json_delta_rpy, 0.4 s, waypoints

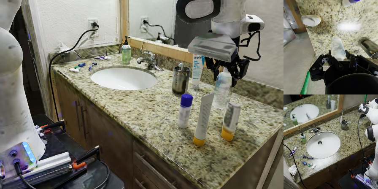R 568 -378 138, 36 -4 -93, 14 99 1, 61. Camera -89 -585 377, 67 60 -43, 68 -74 2

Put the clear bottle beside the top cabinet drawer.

{"arm": {"position": {"x": 41.8, "y": -22.5, "z": -27.9}, "rotation": {"roll": -0.9, "pitch": 1.0, "yaw": -0.3}, "grip": 0.24}}
